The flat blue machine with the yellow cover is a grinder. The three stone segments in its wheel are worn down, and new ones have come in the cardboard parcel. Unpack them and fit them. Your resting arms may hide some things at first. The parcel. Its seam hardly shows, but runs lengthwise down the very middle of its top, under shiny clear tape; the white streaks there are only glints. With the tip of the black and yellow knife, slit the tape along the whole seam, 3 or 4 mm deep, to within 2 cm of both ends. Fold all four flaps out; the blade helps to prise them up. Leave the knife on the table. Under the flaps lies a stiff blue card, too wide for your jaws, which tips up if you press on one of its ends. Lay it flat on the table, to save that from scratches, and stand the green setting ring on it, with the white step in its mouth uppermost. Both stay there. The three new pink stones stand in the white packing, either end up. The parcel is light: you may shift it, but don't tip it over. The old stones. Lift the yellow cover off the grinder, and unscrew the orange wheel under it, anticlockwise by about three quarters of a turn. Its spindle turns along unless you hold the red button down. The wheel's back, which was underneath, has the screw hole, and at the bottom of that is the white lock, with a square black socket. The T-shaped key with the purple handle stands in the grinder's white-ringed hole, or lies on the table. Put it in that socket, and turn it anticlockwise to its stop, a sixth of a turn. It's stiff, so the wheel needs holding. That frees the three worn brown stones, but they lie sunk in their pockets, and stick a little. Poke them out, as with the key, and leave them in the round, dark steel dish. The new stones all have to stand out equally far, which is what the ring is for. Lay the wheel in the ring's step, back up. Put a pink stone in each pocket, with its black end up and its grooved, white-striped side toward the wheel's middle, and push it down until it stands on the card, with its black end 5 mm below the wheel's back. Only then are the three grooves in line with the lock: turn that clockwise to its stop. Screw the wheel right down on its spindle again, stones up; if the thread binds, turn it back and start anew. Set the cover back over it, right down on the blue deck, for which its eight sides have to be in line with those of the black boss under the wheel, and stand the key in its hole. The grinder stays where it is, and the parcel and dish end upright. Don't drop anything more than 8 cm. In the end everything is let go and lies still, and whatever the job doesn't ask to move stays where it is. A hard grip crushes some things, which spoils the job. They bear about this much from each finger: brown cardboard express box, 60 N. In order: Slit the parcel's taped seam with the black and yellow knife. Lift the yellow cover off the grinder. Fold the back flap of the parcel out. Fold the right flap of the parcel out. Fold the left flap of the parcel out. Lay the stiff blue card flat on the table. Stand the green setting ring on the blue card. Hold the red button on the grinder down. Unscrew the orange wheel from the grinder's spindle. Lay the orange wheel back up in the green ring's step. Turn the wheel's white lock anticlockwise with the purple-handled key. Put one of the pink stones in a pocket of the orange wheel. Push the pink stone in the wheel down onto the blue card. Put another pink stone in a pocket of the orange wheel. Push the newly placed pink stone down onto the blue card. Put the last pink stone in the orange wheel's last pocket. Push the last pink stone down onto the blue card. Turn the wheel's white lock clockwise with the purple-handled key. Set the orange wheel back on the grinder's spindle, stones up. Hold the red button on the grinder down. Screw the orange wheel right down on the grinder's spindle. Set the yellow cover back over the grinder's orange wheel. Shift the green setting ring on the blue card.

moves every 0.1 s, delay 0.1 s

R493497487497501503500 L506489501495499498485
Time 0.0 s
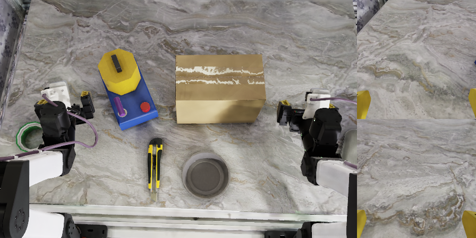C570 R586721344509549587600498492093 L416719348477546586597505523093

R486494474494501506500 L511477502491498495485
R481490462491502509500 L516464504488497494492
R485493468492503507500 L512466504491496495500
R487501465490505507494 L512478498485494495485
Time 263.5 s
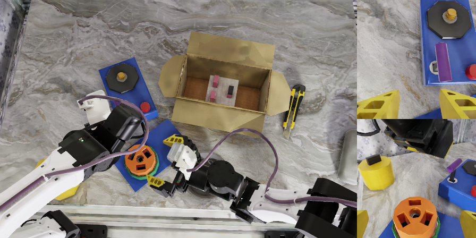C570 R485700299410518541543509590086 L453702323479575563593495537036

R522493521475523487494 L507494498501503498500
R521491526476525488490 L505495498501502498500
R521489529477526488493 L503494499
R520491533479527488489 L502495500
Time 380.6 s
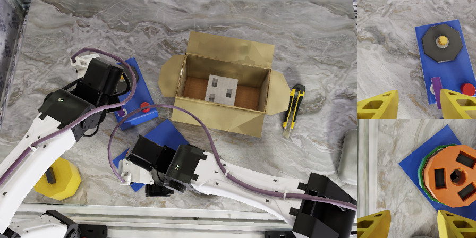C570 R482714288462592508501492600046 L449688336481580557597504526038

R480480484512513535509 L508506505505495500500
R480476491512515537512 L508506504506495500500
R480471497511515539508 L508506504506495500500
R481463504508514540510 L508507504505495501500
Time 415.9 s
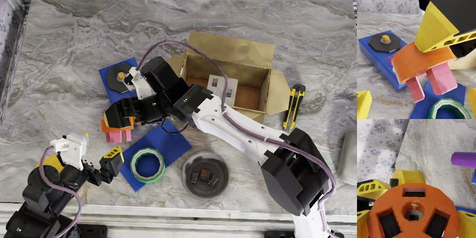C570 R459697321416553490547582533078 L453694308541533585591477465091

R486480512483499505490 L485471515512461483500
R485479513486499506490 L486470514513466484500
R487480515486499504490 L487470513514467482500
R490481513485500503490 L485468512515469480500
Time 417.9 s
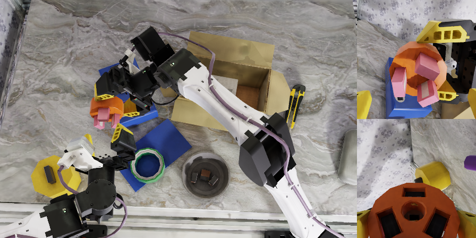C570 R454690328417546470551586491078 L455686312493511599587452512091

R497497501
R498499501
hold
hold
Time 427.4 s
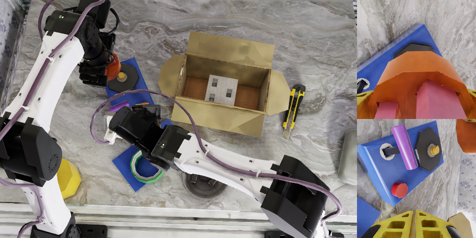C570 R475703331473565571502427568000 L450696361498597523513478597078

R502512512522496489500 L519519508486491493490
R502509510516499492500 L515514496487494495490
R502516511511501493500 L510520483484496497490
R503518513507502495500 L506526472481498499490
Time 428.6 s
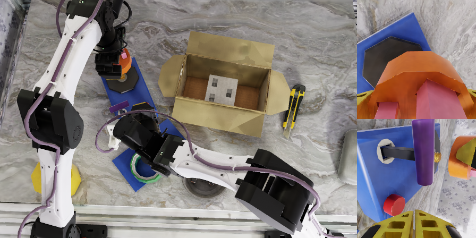C570 R472711337473554580487416552000 L454707370500599512503488599078

R507511510501504497500 L505512477486500499490
R506509512502504498500 L505510475486500499490
R505509513502504499500 L505509474486500499490
R505507511502503499500 L505509475487500499490
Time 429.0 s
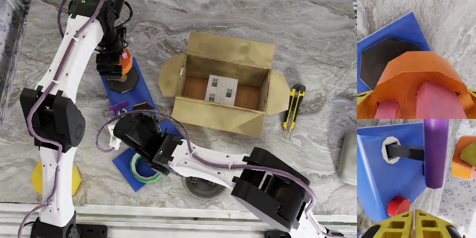C570 R472714338474554580486416553000 L454708371500599511503489599078

R505504509502503499500 L505509475487499499490
R504501508502503500500 L504509476487499500490
R504501507502503500500 L502507478489499500490
R504502507502503500500 L500503482491500500490
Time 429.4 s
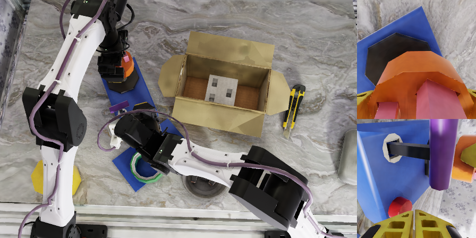C570 R473715339475554580486416553000 L456710368501600506503494600078

R504502507502503500500 L498500486494500501490
R504502507501503499500 L497499491496500501490
R504501505501503499500 L497499495
R503500503 L498499498
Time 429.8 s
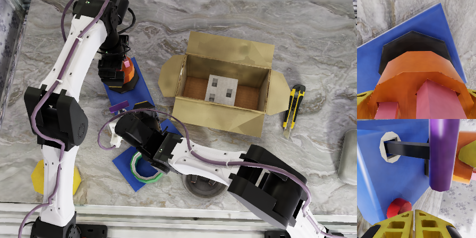C570 R473716340475554580487416552000 L456710364501600499503500600078

R503500501
R503500500
hold
hold
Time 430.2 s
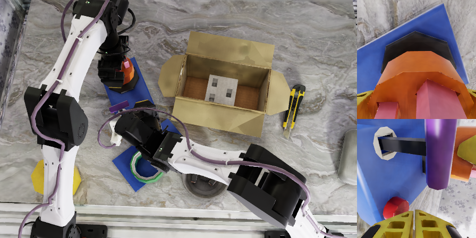C570 R473715341477553581487415552000 L456710364501600499503501600078

hold
R500505499
R500509499
R500508499
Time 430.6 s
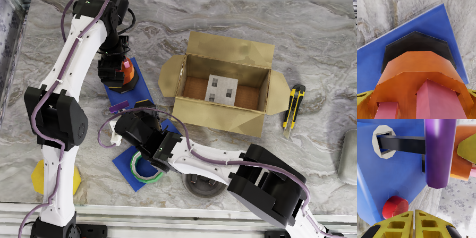C570 R473715341477553582487415551000 L456710364501600499503501600078

R500510499
R500509499
R500509499
R501511498
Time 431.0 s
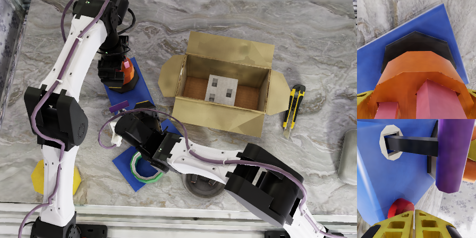C570 R473717341477553581487415552000 L456710364501600499503501600078

R502513497
R503513496
R504514495
R504514495 L499498502
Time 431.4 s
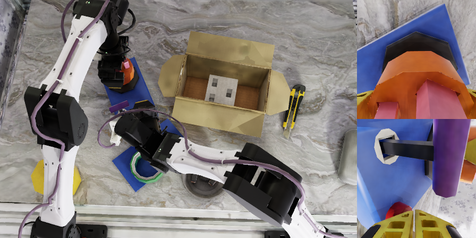C570 R473717342477552582488415551000 L456711364501600498503502600078

R504514495 L499498502
R505514495 L500498501
R505514494 L500498501
R504514495 L500498501
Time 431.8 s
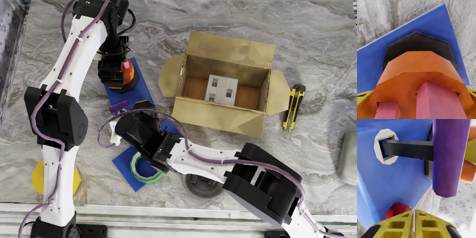C570 R473717342477551582489414550000 L456711364501600498503502600078

R503511495 L499498501
R502508496 L500499501
R502507497 L500498501
R503507497 L500498501
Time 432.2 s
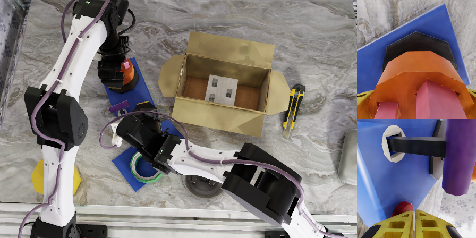C570 R473719341477551583489414550000 L456711364501600498503502600078

R502507497 L500498501
R502507497498499498500
R502507498498499497500
R503507498498499497500 L500499501
R502506497498499498500 L500499501
R502506497498499498500
R502506497498499498500
R502506498498499498500
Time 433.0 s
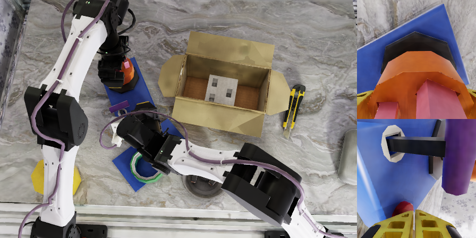C570 R473719341477551583490414550000 L456711364501600499503501600078

R502506498
R502506498
R501505498
R501505498
R502505498
R502505498
R502505498
R502505498
R502505498
R501505498
R501505498
R502505498 L500501500502500498490
R502505498 L500502499503500496490
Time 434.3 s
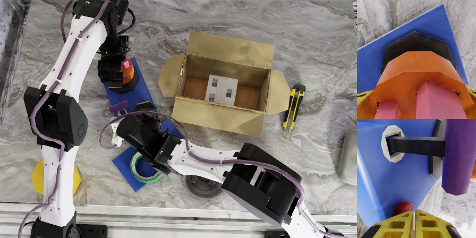C570 R473719341477551583490414550000 L456711364501600499503501600078

R502505498 L501501500503500496490
R501505498 L504499504503500496490
R501505498 L505499506503500496490
R501505498 L505501504501501496490
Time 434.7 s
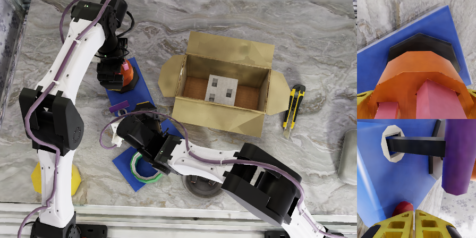C570 R473719341477551583490414550000 L455711363501600501503499600078

R502505498 L504501502500501497490
R502505498 L504500501500500497490
R502505498 L504500501500500497490
R501505498 L503500502
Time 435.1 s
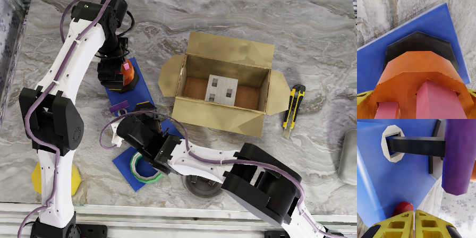C570 R473719341477551583490414550000 L456711363502600502503498600078

R502505498 L501500501
R501505498
R502505498
R502505498
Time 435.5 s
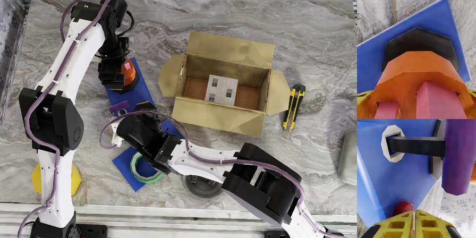C570 R473719341477551583490414550000 L457711363504600501503498600078

R502505498
R502505498
R501505498
R501505498 L499502502
R501505498 L499503502
R502505498 L499503502
R502505498 L499503502
R502505498 L499503501
R501505498 L500503501
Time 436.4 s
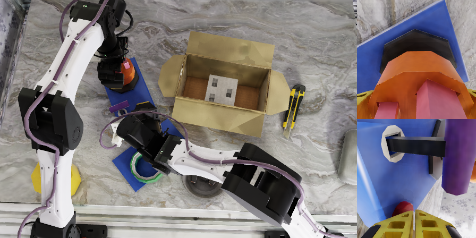C570 R473719341477551583490414550000 L456711364504600502503498600078

R501505498 L500503501
R502505498 L500503501
R502505498 L500503501
R502505498 L500503501
R501505498 L500504501
R501505498 L500506501
R502505498 L500507500
R502505498 L499508500
R502505498 L499510499
R502505498 L499511497
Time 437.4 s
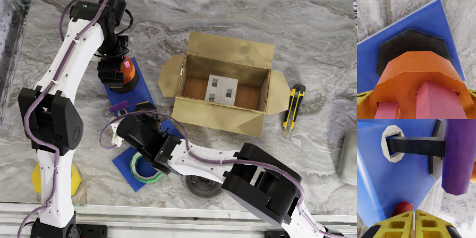C570 R473719341477551583490414550000 L456711365505600504503496600078

R502505498 L499511496
R501505498 L499511495
R501505498 L499510495
R502505498 L499510494497500501490
